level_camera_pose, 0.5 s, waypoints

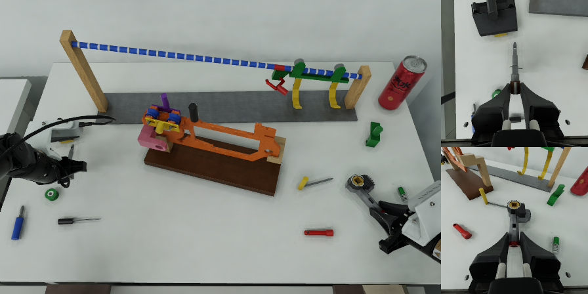R 327 668 226, -42 58 70, 86 -1 52, 18. L -356 652 311, -3 95 30, 100 1 7, 18. Camera 705, -1 87 50, 100 1 0
R582667307458558570586499552018 L411663328497595530600501507018

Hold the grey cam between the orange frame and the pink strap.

R582664307460556573587498549004 L411663328497596530600501507004
